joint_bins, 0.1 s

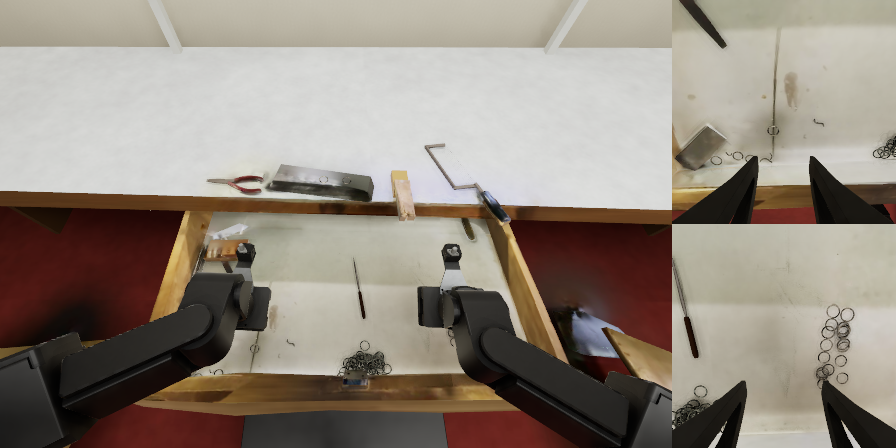R joints -1 30 54 -109 -25 -57 63, 371 -175 124, 30 -2 -95, -3 -100 2, 59. L joints 11 -37 -63 113 38 60 -73, 348 184 138, 6 -1 -100, -5 -100 1, 39. Torso joints 47. Base. Camera 219 24 710, 49 0 -87, 0 -100 0

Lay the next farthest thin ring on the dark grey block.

128 128 128 128 128 128 128 154 117 128 131 120 135 118 140 105 128 128 128 128
